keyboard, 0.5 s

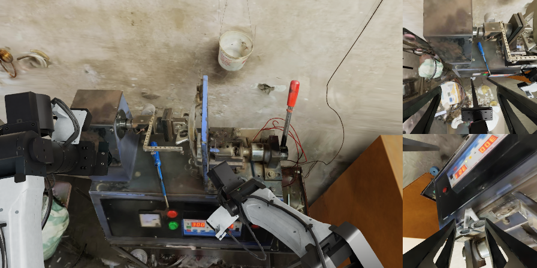R 83 816 274, 7 94 32, -74 -17 66, 52. L -272 551 290, 3 89 45, 100 -1 -6, 98. Camera 861, -2 85 53, 100 3 0

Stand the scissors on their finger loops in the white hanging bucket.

R> a1 f1 w4 q4 l1
